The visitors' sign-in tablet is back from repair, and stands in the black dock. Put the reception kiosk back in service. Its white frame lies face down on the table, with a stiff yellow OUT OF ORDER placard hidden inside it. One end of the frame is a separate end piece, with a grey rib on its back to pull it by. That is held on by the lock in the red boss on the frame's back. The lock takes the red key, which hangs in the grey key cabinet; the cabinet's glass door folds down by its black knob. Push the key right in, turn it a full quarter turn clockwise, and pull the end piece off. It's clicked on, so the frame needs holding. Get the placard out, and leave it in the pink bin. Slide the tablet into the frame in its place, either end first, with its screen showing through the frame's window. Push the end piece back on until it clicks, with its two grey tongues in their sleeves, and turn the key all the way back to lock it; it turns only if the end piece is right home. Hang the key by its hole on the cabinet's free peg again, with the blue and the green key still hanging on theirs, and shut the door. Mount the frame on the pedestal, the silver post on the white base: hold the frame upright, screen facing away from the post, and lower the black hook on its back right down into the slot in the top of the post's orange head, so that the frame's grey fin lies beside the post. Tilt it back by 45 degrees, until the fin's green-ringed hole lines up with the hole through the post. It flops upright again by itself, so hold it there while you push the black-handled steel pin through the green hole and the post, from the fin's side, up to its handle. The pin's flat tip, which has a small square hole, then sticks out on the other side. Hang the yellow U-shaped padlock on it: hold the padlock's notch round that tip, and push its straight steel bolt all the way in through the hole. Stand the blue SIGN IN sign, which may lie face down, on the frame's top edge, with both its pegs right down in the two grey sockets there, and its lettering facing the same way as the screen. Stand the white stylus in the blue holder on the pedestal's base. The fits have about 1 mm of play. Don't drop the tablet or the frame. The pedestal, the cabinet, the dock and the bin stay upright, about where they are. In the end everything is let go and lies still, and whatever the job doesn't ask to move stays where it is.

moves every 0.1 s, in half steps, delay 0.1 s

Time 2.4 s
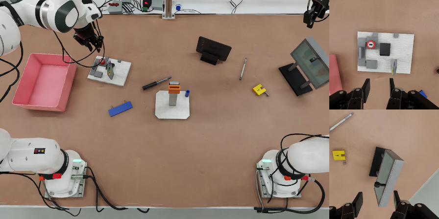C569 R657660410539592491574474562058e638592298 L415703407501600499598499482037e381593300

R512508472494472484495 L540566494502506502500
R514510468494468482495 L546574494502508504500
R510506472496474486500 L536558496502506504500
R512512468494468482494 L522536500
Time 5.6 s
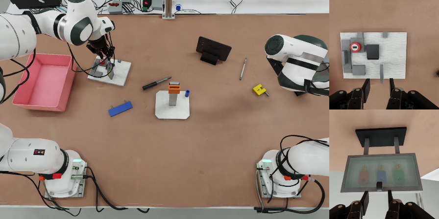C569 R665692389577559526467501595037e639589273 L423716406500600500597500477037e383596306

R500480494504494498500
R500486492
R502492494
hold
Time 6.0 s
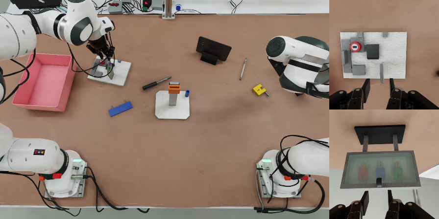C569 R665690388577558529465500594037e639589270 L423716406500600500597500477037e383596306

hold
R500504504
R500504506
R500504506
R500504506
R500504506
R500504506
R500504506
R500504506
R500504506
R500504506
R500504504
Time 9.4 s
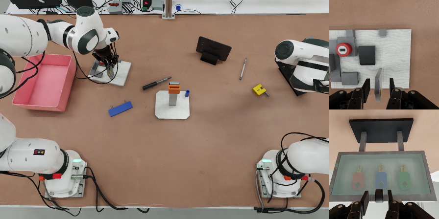C569 R680700393577558528465501594037e640589281 L424733406500600498597499476037e383601317

R512508508 L496516498
R508506506 L496512498
R506504506 L496508498
R504502504 L496506500
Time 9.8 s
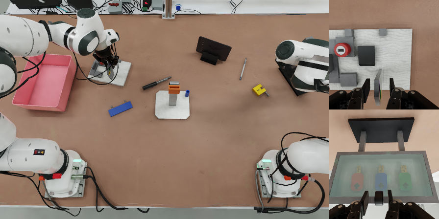C569 R681701393577558528465501594037e640589282 L424735406500600498597499476037e383601317

R504500504 L494504500506496500500
R504500504 L496504498
R504500502 L496502496
L500498494
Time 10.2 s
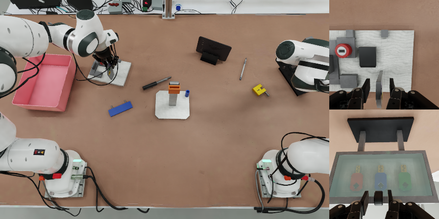C569 R681701393577558528465501594037e640589282 L424736406501600499597499477037e382601318

L500494496
L500492496
L498490498
L496490498
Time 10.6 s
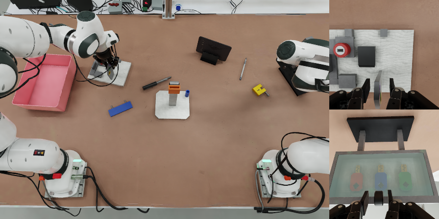C569 R682701393577558528465501594037e640589282 L424737406501600500597499478037e383601317

L496492498
L496494496
L498498496
L498500496
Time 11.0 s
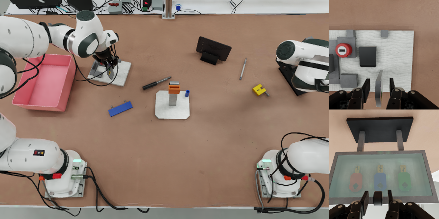C569 R681701394576558528465501594037e640589282 L424735406500600501597500478037e383601317

hold
hold
hold
hold
R500500500500500500463 L500500500498500498463
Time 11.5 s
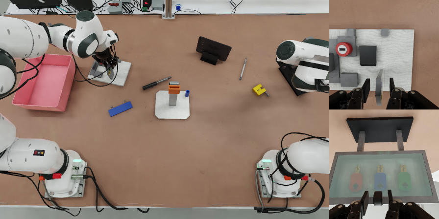C569 R681701394576558528465501594037e640589282 L424736406500600501597500478037e383601316

R500500500500500500463 L500500500498500498463
R500500500500500500464 L500500500498500498465
R500500500500500500479 L500500500498500498481
R500500498500500500485 L502500500498502498492
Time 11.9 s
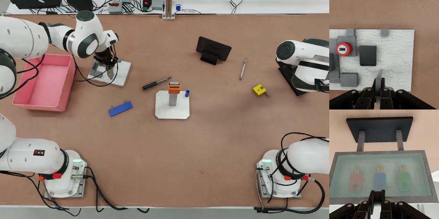C569 R681701394576558529465501594015e640589282 L424736406500600500597500478008e383601316

R500500498500500500485 L502500500498502498492
R500500498500500500485 L502500500498502498492
hold
hold
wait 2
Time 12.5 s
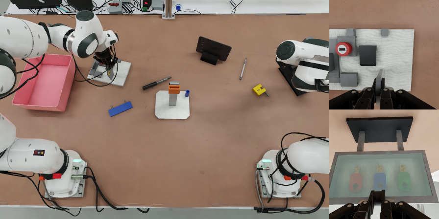C569 R681701394576558529465501594015e640589282 L423736405501600500597499477008e383601316

hold
L504500502
R486508494 L504492502
R472516488 L504484502
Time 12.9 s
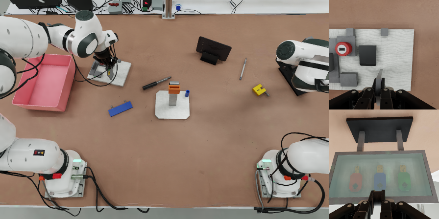C569 R681701394576558529465501594015e640589282 L423735405501600500597499477008e383601316

R452526480 L504456500
R436538474 L504430500
R428548472 L502416476502504502492
R428556472 L498410452506510502492
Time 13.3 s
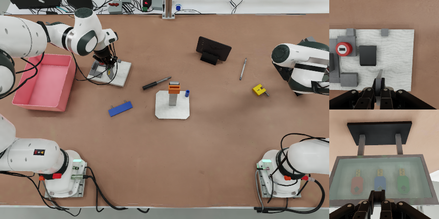C569 R677703392577557530464500593015e639589283 L424733405502600497597498477008e382600315

R440552476 L494422442506510502492
R448554478496504506490 L490436422506512502492
R456554480496504506490 L484448408506514502492
R458556482496504504490 L482454400506516502492
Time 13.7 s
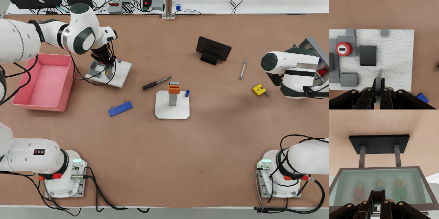C569 R669710389577556531463499593015e638589286 L425723396502600496595497470008e383595303

R466548486496506504490 L482462422508512504492
R470552486496506504490 L482460420508512504492
R472554486496506504490 L484458420508512504492
R472558486496506504490 L488454410508516502492
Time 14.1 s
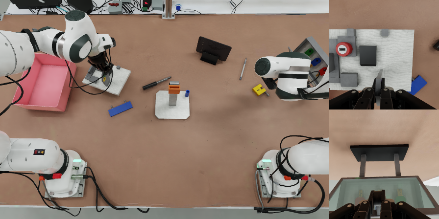C569 R664716387576557531463499593015e636590290 L424720384502600496593497464008e383592291

R480548490496506502490 L490460432508512502492
R482552490496506502490 L494456428510512502492
R484556490 L496456422510514502492
R486556492 L500456422510516500492
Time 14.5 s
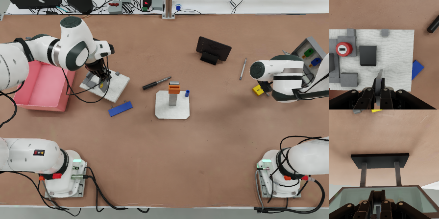C569 R662722386576558530464500593015e635591296 L423717373501600495590497457008e383590279

R488564492 L502456416510518500492
R492570494 L504454416510520500492
R496570496 L506454414510520500492
R500570496 L508454414510520500492
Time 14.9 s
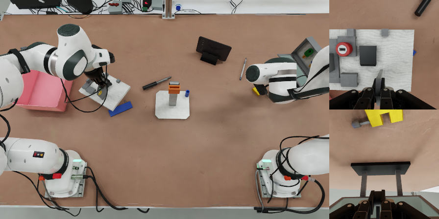C569 R660730386576558529464500593015e633594303 L425713360500600495585497448008e382591266

R502558498 L516456414512524498492
R504548498 L522456414512526498492
R504538498 L528458414512530498492
R504528498 L520464436510522498492
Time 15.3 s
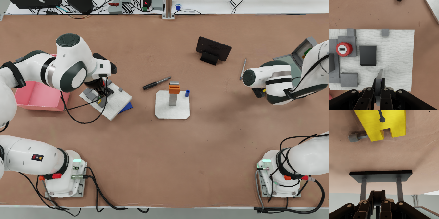C569 R661737386577557529465500594015e632596310 L428710347500600495578497437008e378593253

R504522498 L526464438510524498492
R504518498 L532466438510526496492
R504518498 L540466430510530496492
R502516498 L532470446510522496492
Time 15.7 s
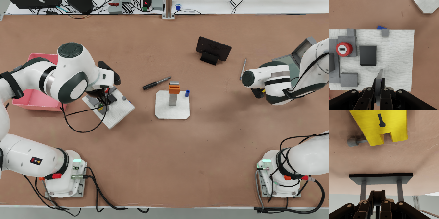C569 R661739386577557529465500594015e631597312 L433707337499600495568497427008e374596245

R502514498 L536470446510524496492
R502514498 L540470444510528496492
R502512498 L550470438508532496492
R502512498498500502521 L560470434508534494492
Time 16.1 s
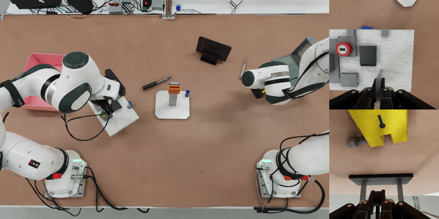C569 R661739386577557529465500594015e631598312 L438706329498600496559498419008e370598241

R502510498498500502521 L568470434508536494492
R502508496498500502521 L568468440508536494492
R500504498500500502513 L574468446508536494492
R496500502 L580468450506538494492
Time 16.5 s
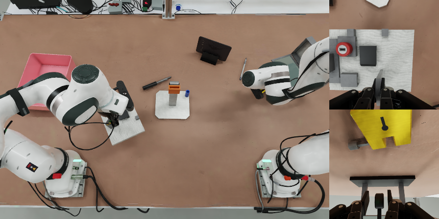C569 R662741385577558527466501594036e631598313 L448705317498600497541498409008e366599240

R494496504 L580470456504534494492
R474488496 L588476458502536496492
R456480486 L596482460500538496492
R448476480 L598488466500536496492
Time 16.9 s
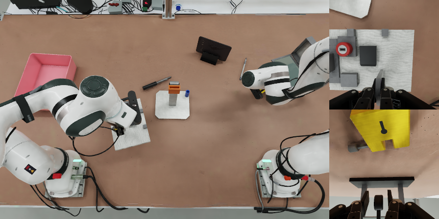C569 R659741386576559529464500593036e631598313 L457702309499600500523500403008e365598242

R450462470 L608492472498536496492
R456446464 L614494478500536496492
R464436462500506496500 L612496482500536496492
R490414460 L614498490502536496492
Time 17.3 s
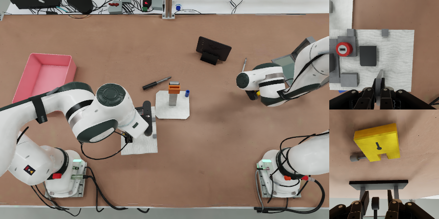C569 R652740385575559530463499593036e630598312 L467702303499600499507499400008e369595247

R514396454 L616500496502536498492
R534384450 L618500500504538498492
R550386450 L622502504502538496492
R560394452 L628504510502538496492
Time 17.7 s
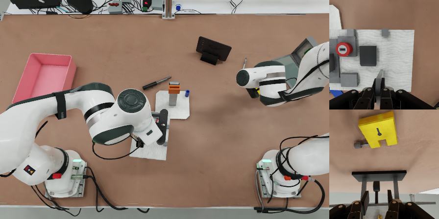C569 R652730384576557530463499593036e631594303 L480703300498600498488498401008e378592257

R568406454 L630506514502536496492
R550434456496504502500 L602504518502526496492
R556444462496504504500 L604506522502526496492
R562450470496502506500 L606506526502526494492
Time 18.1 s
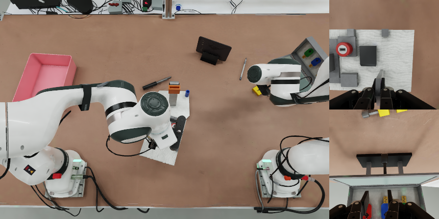C569 R661718381577556530464499593036e635590289 L495705298498600498470497405008e389591271

R566454476496502506500 L604504526504526494492
R574448482496500504506 L614508526504526494492
R580442484498498504506 L618512530502528494492
R572446484498496502506 L612512528502526494492
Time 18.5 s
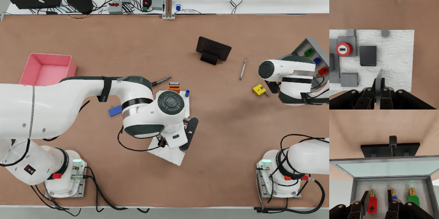C569 R672713381578557527467500594041e638589282 L506707301498600499458498409008e397593283

R570446484 L616516532500524496492
R568446484 L616520534502524496492
R568446484 L618522536502526498492
R546458484 L608520534502522498492
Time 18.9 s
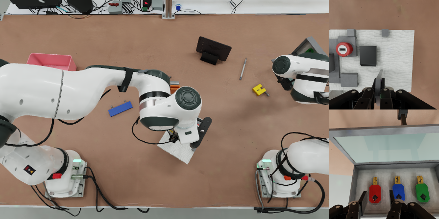C569 R683706382578557527467501594042e640589277 L518709305499600498447498415008e407598295

R524470482 L596520534502518498492
R504482482 L586520536504516498492
R496488484 L580518538506514496492
R496488484 L580516540508514496492
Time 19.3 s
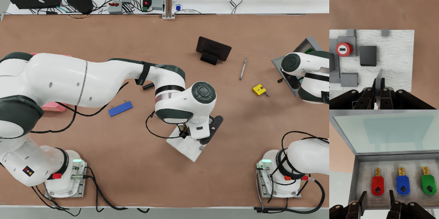C569 R687704381577557527467500594042e641589273 L528712309499600496440496420008e415605303

R496488486 L580516540508514496492
R496486486 L582518540508514498492
R498488490 L584520542506514498492
R496490494 L586524544506514498492
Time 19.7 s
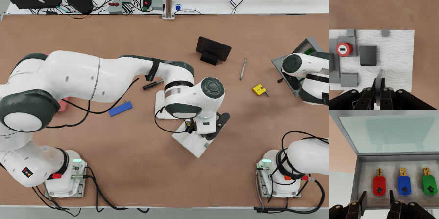C569 R687704380577558528465501594042e641589271 L535714314499600497435497424008e420610307

R496494498 L588526546506514498492
L588528546508514498492
R498504502 L590528546508514496492
R502504502 L572522534508510496492
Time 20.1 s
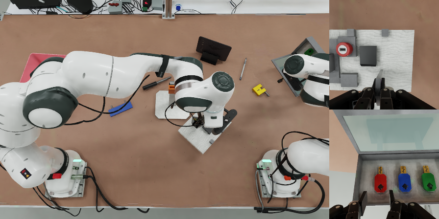C569 R686702379576558529464500593042e641589268 L544717320498600496430496429008e428619311

R502504502 L568520530508508496492
R502504502 L562518530510508498492
R502504502 L560514530510508498492
R502504502 L552510524510506498492
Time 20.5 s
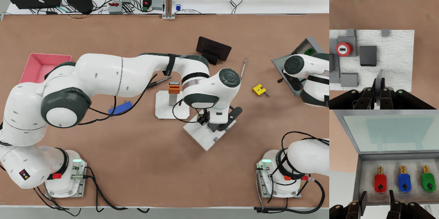C569 R686702379576558529464500593042e641589268 L550719324499600495427496432008e433626312

R502504502 L550512520510506498492
R502504502 L546512518510506498492
R502504502 L544512518510506498492
R502504502 L544512518510504498492
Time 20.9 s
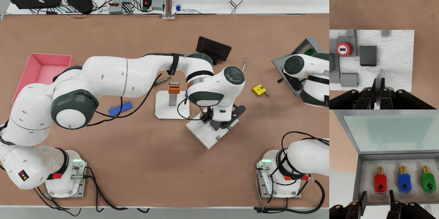C569 R686702379576558529464500593042e641589268 L553720326499600495425496434008e436630313

R502504502 L542512518512504498492
R502504502 L542512518512504498492
R502504504 L540510516512504496492
R502502504 L534508512510504496492
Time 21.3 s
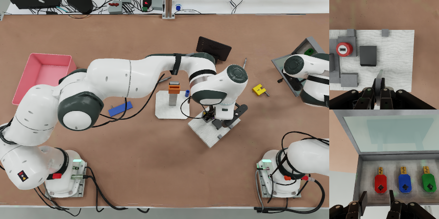C569 R686703379576558529464501593042e641589268 L556721327499600495424496435008e439633312

R502500504 L528508510510502498492
L524506508512502498492
L524504506512502498492
L524504506512502498492
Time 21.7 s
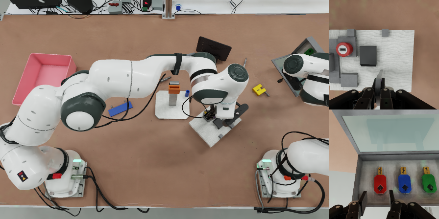C569 R686703379576558528465501594042e641589269 L557722328499600495424496435008e440635312

L522504502510500498492
L516504500506498498492
L508504502
L502502504
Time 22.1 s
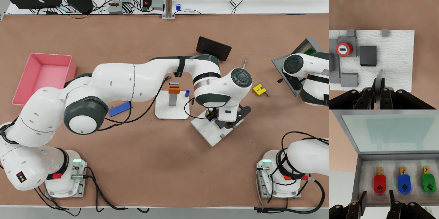C569 R686703380577558528465501594042e641589269 L560722328499600500423499436008e442636311

L498500506
L498498506
hold
hold
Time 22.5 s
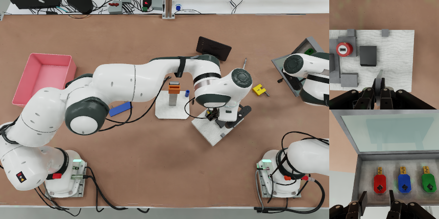C569 R686703380577558528465500594042e641589269 L560722329500600500424500435008e442637311

L506516504500502500492
L514532510500504500492
L514546508
L514554504
L512550500
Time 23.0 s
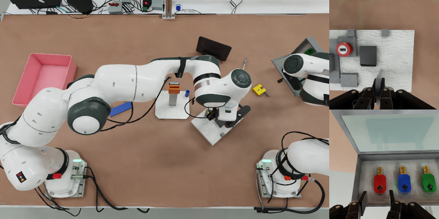C569 R686703380577558528465500594042e641589269 L560727330499600500424499435008e443639311

L510542498
L510526498
L508516498
L508512498
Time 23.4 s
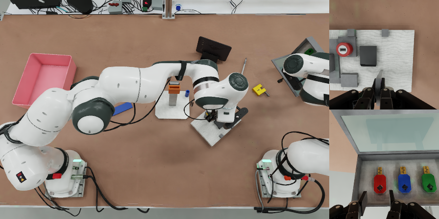C569 R686703380576558528465500594042e641589269 L561733330499600499424499435008e444642312

L508512498
L506516498
L506518498
L506520498
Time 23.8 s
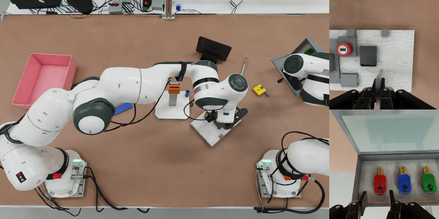C569 R686703380576558528465500594042e641589269 L561734330499600500424499435008e444643312

L506516496
L506510496
L506504496
L504502498
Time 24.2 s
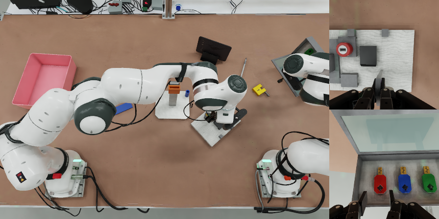C569 R686703379576558528465501594042e641589269 L561736330500600500424500435008e444644312

L504502498
L504502498
L504502498
hold
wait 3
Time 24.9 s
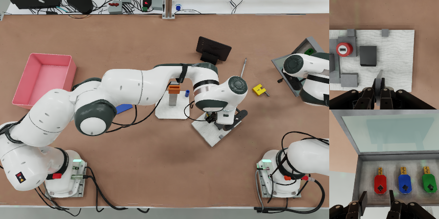C569 R686703379576558528465501594042e641589269 L562736330500600501423500437008e445644311

hold
hold
R522516508 L498502500498500500528
R544534516 L498502500498500500528
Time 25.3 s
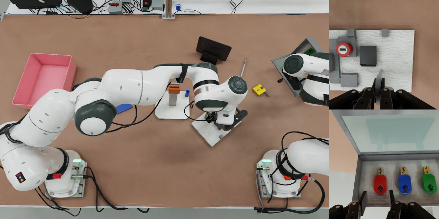C569 R687703379577558528465501594042e641589270 L562736330500600501423500437008e445644311

R548538520 L498502500498500500528
R558552532 L496504498498500500516
R564560540 L494508496
R556554544 L494484494
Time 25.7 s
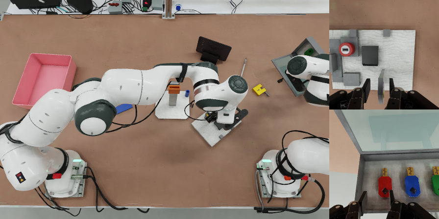C569 R694707379577558527467500594042e642589274 L562735331500600501423501437036e445644311

R546548542 L494460494
R528534538 L492440488500500500500
R516522534500494500500 L488426482502500500500
R510514528502494500500 L476428456510500494500
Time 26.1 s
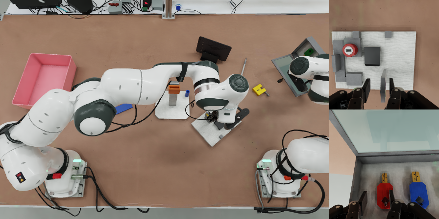C569 R698712381577558526468501595042e643589281 L564731330502600501422503437036e444641310

R508510524502494500500 L466436432518500490500
R508510522502494500500 L460458436516500492500
R508510522502494500500 L446472430522498490500
R508510520 L442480436524498490500
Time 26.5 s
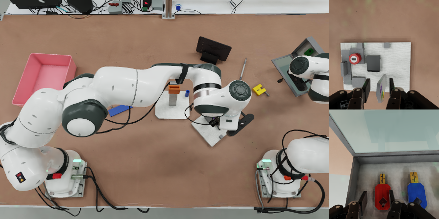C569 R699712382577558527466500594042e643589283 L565723321509599507422511439036e440632308

R506510514 L442486440526498488500
R504508510 L444490460520498492500
R500504506 L448488468518496492500
L456486476516496492500
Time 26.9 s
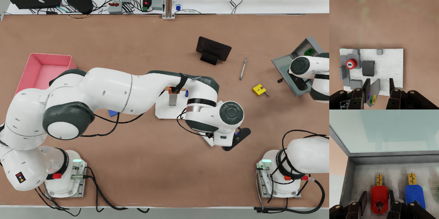C569 R700713384576558528465500594042e643589285 L561722312515598515422521441036e436623305

R498496500 L462488478516496492500
R496494498 L464488482516496494500
R496496498 L466488484514496494500
R496496496 L470488488514496494500
